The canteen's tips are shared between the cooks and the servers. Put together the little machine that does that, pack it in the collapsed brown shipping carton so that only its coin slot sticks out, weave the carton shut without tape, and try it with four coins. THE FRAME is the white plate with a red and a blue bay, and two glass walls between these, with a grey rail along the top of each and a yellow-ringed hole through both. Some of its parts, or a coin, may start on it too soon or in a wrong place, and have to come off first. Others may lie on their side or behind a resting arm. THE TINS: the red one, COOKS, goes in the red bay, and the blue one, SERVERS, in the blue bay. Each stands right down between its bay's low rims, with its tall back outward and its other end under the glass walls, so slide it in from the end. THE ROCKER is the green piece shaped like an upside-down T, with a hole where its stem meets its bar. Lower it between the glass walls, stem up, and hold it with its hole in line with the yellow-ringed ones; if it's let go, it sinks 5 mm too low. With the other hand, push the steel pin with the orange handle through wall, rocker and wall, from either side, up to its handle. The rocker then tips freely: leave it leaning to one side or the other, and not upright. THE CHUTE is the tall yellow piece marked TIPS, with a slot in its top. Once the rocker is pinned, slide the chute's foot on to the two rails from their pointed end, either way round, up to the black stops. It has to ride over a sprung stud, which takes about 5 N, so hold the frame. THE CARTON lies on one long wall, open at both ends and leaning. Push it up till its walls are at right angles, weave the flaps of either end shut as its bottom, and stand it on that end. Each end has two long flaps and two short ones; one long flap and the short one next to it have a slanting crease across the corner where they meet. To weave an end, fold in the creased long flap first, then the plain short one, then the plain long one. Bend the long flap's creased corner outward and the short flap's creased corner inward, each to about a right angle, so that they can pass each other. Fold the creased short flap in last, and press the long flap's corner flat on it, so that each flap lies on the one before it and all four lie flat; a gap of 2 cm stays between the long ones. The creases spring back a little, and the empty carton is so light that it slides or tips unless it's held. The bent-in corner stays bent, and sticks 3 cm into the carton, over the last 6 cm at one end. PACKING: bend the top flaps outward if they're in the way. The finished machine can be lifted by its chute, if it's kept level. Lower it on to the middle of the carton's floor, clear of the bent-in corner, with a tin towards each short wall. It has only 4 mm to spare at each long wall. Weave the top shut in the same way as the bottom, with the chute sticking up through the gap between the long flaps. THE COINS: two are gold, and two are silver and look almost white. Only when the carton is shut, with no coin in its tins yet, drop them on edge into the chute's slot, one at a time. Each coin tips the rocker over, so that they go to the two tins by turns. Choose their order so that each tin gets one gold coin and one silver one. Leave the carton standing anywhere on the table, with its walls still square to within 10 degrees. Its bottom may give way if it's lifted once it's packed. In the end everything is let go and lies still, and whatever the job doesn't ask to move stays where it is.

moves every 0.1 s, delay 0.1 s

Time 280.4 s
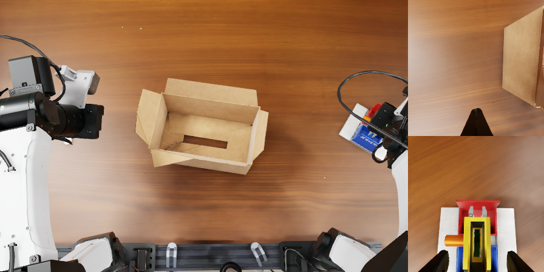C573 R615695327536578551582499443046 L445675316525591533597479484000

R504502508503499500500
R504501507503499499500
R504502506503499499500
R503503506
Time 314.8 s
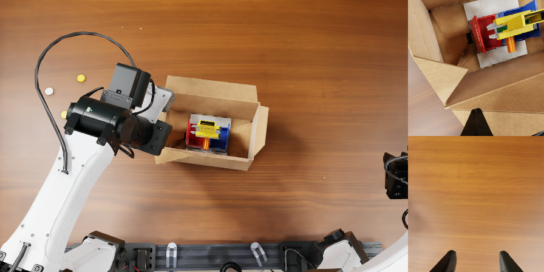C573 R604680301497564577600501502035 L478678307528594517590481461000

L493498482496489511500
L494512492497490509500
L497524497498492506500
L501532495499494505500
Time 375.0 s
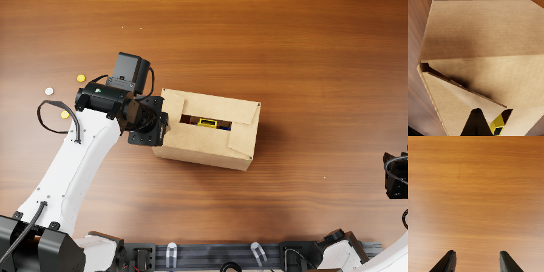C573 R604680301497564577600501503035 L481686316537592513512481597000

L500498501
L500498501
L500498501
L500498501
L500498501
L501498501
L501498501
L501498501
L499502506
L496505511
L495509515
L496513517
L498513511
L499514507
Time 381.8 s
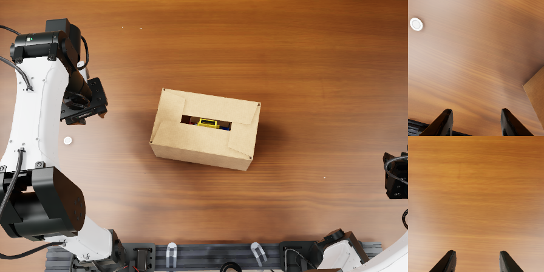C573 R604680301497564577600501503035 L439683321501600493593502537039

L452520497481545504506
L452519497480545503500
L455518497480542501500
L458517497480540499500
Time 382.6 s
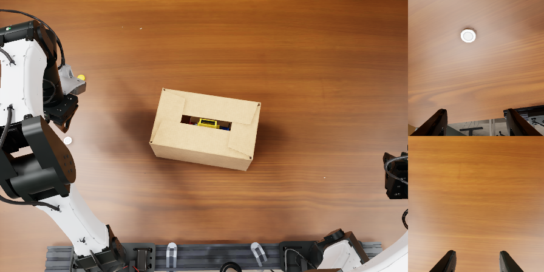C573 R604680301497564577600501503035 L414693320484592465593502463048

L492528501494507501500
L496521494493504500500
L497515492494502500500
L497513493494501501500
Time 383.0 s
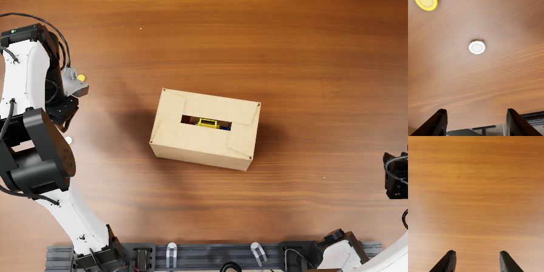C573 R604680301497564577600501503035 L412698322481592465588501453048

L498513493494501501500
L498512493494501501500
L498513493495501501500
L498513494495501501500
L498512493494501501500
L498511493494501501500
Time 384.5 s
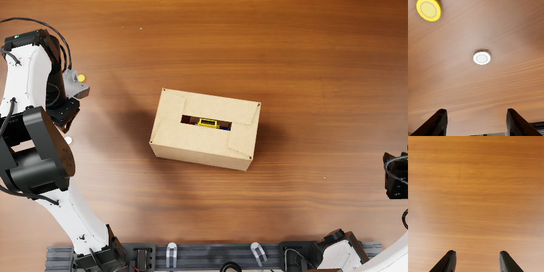C573 R604680301497564577600501503035 L411703323480592467588502453048

L497535489493501501500
L498535489493500501500
L498530488493500500500
L499527489494500500500
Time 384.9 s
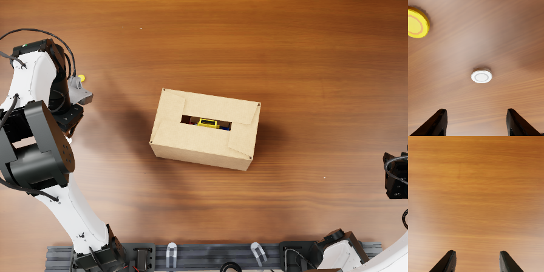C573 R604680301497564577600501503035 L410712322480592466588501453048

L499524489494501501500
L500524489494501500500
L500523488493501500500
L500522489494501500500
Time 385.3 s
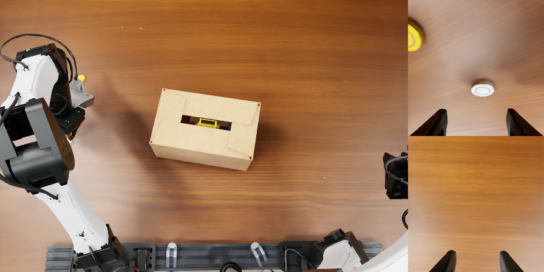C573 R604680301497564577600501503035 L410715322480592466588501453048

L500522489494500501500
L500522489494500500500
L500520488493500500500
L500517488494500501500
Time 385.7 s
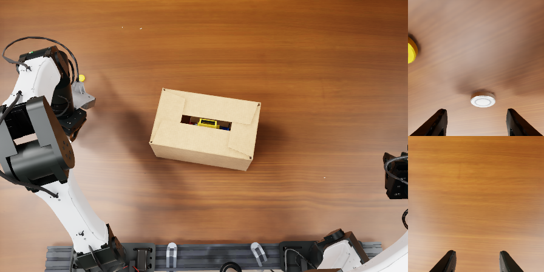C573 R604680301497564577600501503035 L410718322480592466588501453048

L500515489494500501500
L500514489494500501500
L500513490494500501500
L500513490494500501500
L500513490495500501500
L500512491495500501500
L500512490495500501500
L500512490495500501500
L500512490495500501500
L500512490495500501500
L500512490495500501500
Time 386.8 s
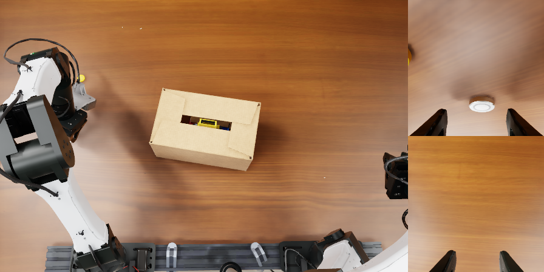C573 R604680301497564577600501503035 L410719322481592465588501453048

L500510491495500501500
L499507494497500501500
L499503498
hold
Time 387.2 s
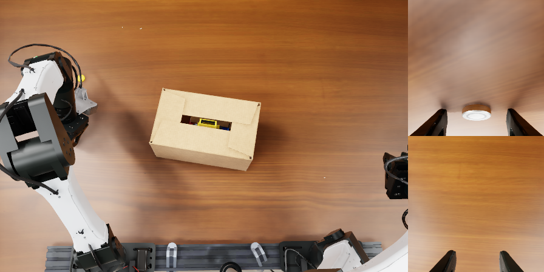C573 R604680301497564577600501503035 L410722320480590461588499452048

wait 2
L500501499499500500495
L500501499499500500495
L500501499500500500492
L500501500500500500492
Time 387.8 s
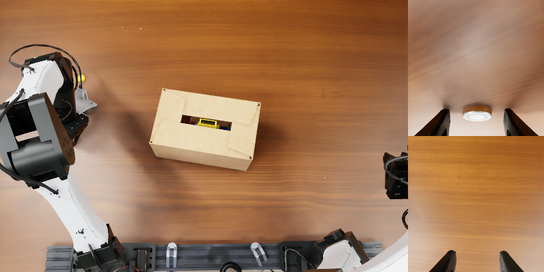C573 R604680301497564577600501503035 L410722320480590461588499452042

L501500499500500500492
L500500500500500500492
L500500500500500500492
L500500500500500500492
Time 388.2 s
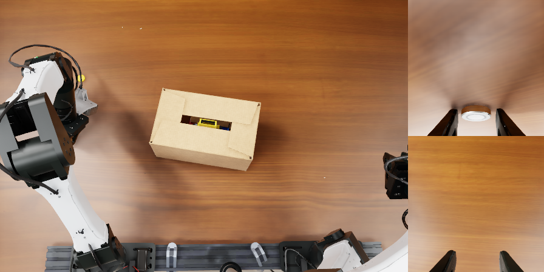C573 R604680301497564577600501503035 L410722319480590461588499452031

L500500500500500500492
L500500500500500500492
L500500500500500500492
L500500500500500500492
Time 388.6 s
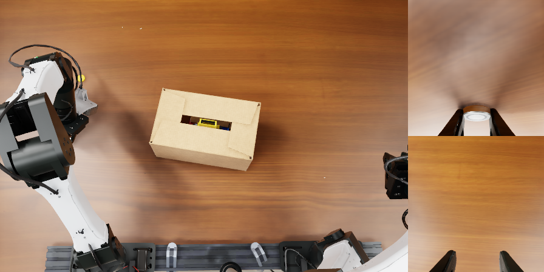C573 R604680301497564577600501503035 L410722319480590461588499452021

L500500500500500500495
L500500500500500500495
L498473507504500501506
L496447513508500502500
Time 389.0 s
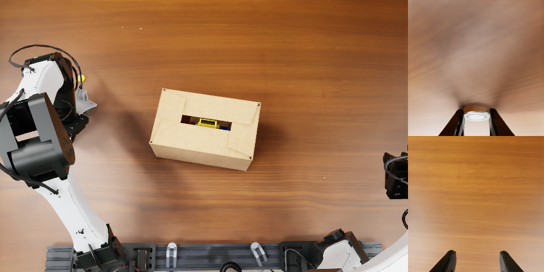C573 R604680301497564577600501503035 L410722319480590460588498452021

L502437510510500504500
L509435507513501506500
L526440502518502510500
L541448501523504514500
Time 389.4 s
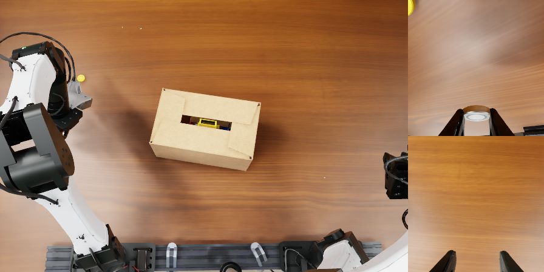C573 R604680301497564577600501503035 L411707319478591465588503452021

L558453497529505515500
L565455496534504515500
L567459494537503511500
L566464494540502507500
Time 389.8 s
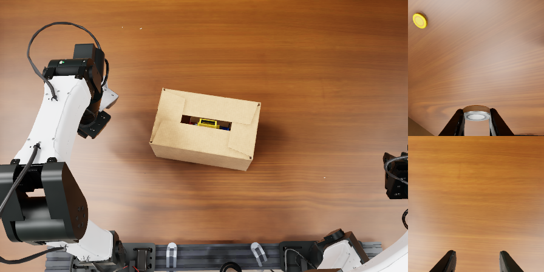C573 R604680301497564577600501503035 L431694318462593496580530448021

L564468493540501500500
L563469493540500495500
L563469493540499489500
L562469493539499484500
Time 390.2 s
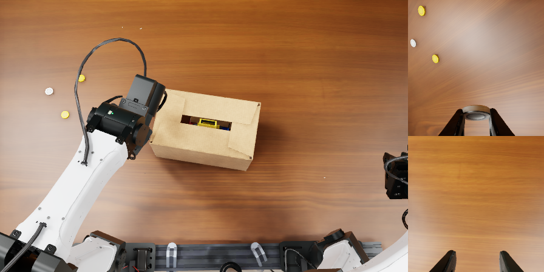C573 R604680301497564577600501503035 L452686316463587533575549456021

L560470493536497477500
L559471493534496473500
L558476492530495469500
L557480491527495466500
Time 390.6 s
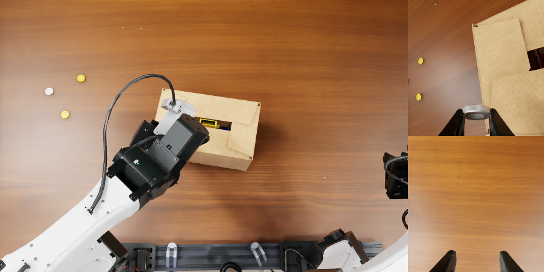C573 R604680301497564577600501503035 L479678314486570570586544473021

L550485491522494466500
L545488491518494467500
L533493494513494473500
L525500497509495479500
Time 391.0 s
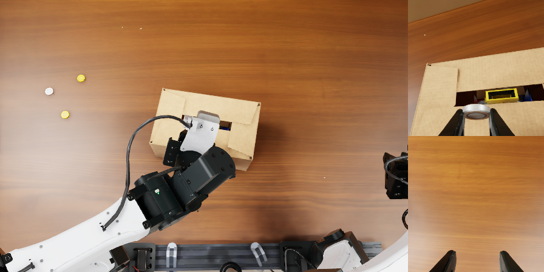C573 R604680301497564577600501503035 L499674313508551586597515482021

L513513502505496488500
L506521506503497494500
L501516504
L499508501
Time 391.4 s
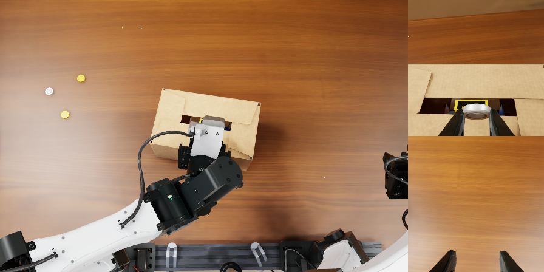C573 R604680301497564577600501503035 L505678314513544589599501485021

L499499500
L499496500
L499497500
L499497500
L498497500
L499497500
L499497500
L499497500
L498497500
L499497500
L499497500
L498499509
L497501517
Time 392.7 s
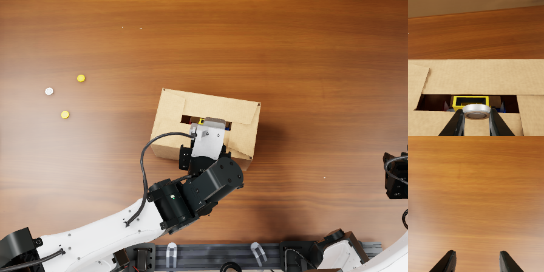C573 R604680301497564577600501503035 L505680314512544589599501486021

L497503515
L500509510499503502500
L502511506499504502500
L501513505499504502500
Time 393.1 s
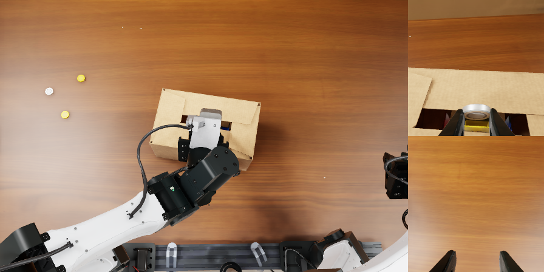C573 R604680301497564577600501503035 L504680319511542590599499489021

L501512502499504502500
L502510500499504502500
L502510500499503502500
L502510500499502501500
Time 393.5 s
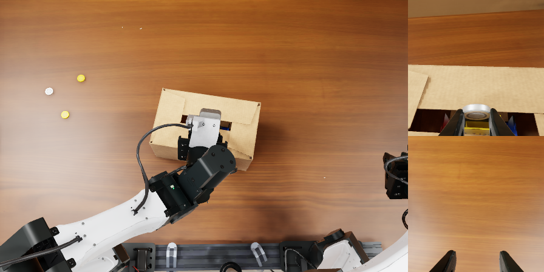C573 R604680301497564577600501503035 L504684320512542590599500487021

L501510499
L501507499
L501503499
hold
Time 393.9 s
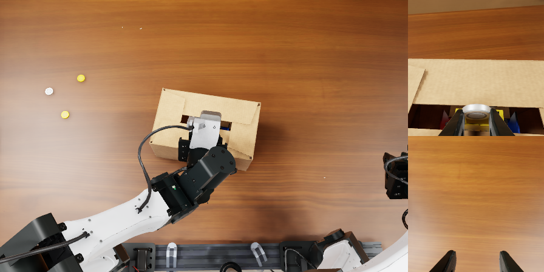C573 R604680301497564577600501503035 L504687320511543590599501487021

hold
hold
L501500500500502500514
L501500500500502500512
L501500500500502501506
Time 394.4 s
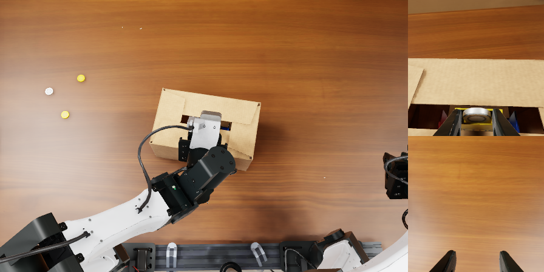C573 R604680301497564577600501503035 L504687320512543590599500486029

hold
hold
hold
L502472497502501497500
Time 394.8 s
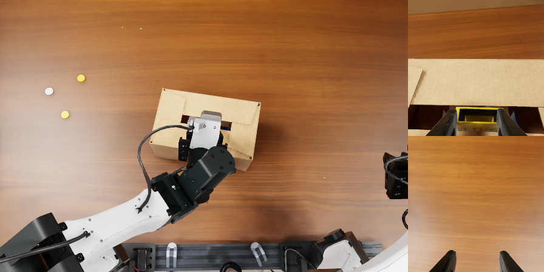C573 R604680301497564577600501503035 L504687320512543589599501486033

L503445495504500493500
L500437494504500495500
L499436497505500495500
L486457499501500505500
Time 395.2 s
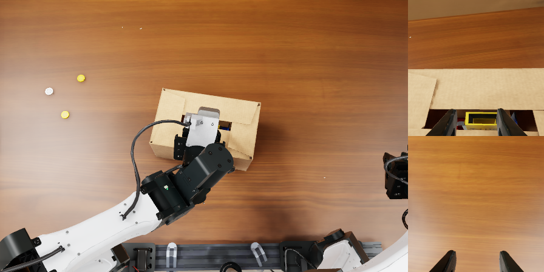C573 R604680301497564577600501503035 L502680319512544589599503485033

L477470503499500513500
L465474509497502523500
L456474513495503529500
L452483515490505533505
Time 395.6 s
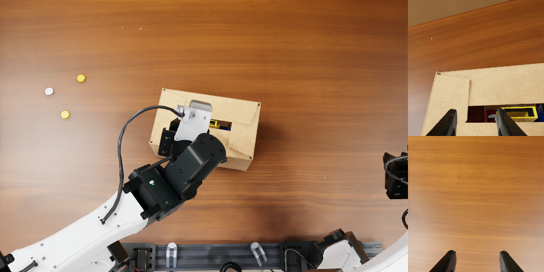C573 R604680301497564577600501503035 L494674318504551586597518485033

L452492516485507536505
L450499516481508536505
L449503516478509535500
L446504515475510532500
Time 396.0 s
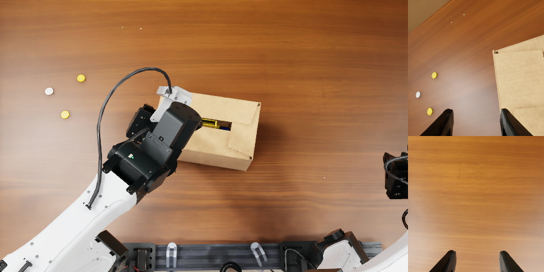C573 R604680301497564577600501503035 L472675323479566572581553475039

L445503515472511529500
L444504515469513525505
L444505516467514522505
L444505517465516517505
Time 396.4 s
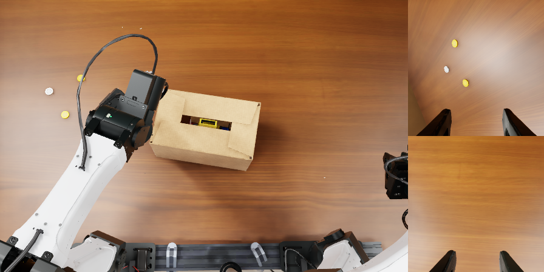C573 R604680301497564577600501503035 L450680326459578547561562451043

L443506519464516513500
L442509520464518507500
L441512520463519503500
L443517519464520498500
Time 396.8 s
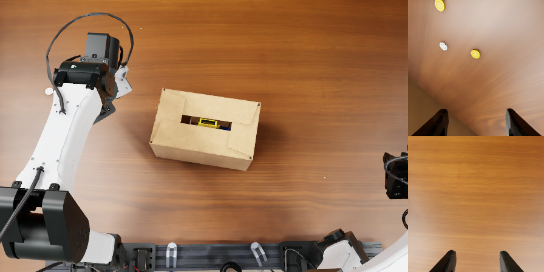C573 R604680301497564577600501503035 L431684330452585520549545426046

L446520519467521495500
L458521517474519493500
L468520515480516494500
L484523514488512495500
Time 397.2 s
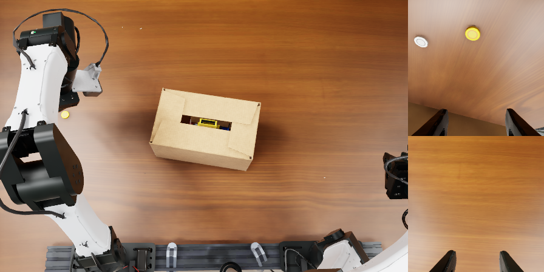C573 R604680301497564577600501503035 L411693335456589492538511408046

L494527513495508497500
L500518509498505498500
L501509504499502499500
L502505500
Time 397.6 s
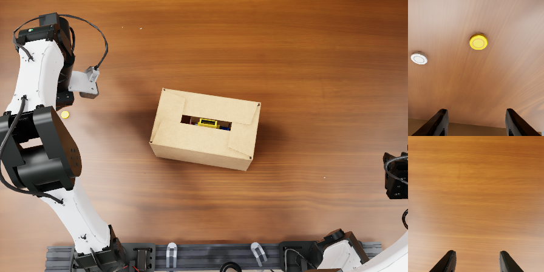C573 R604680301497564577600501503035 L406700339458590488530501404046

L502505500
L502505500
L502505500
L502505500
L502505500
L502504500
L502502500
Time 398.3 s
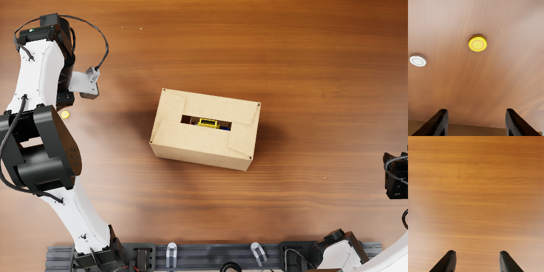C573 R604680301497564577600501503035 L406701339458590487529500404046

hold
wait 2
L501515500
L501528501
L501527499
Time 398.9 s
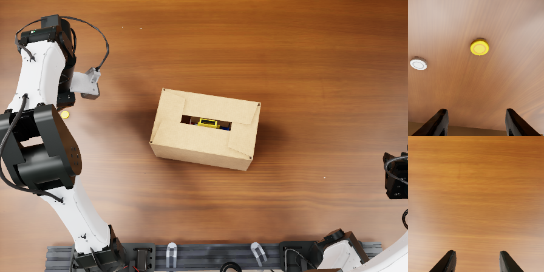C573 R604680301497564577600501503035 L406704339458590488529501404046

L501526497
L501522499
L500521499
L501517498
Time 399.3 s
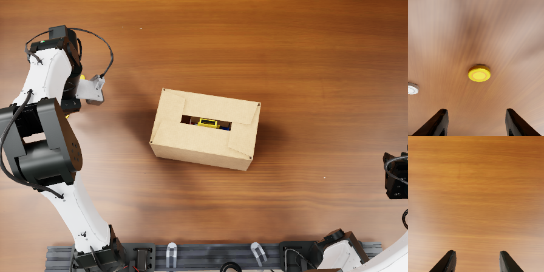C573 R604680301497564577600501503035 L407713339458590487529500404046

L500514499
L500512500
L500511500
L500510499
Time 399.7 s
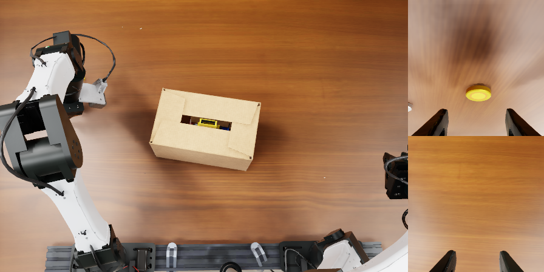C573 R604680301497564577600501503035 L407717339458590487529500404046

L500510499
L500509499
L500509499
L500506499
